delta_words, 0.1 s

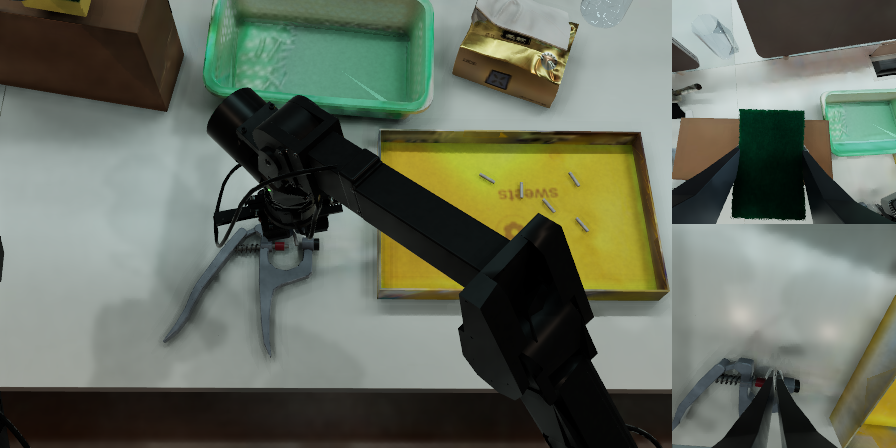R -35 825 344, -2 100 10, 98 0 19, 3. L -273 633 568, 10 80 59, 98 1 -18, 58. Camera 850, 2 92 39, 100 -2 0

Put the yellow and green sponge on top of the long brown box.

R left 1 down 10 away 1 tipaway 0 close 3 L left 1 down 22 near 3 tipnear 2 close 1
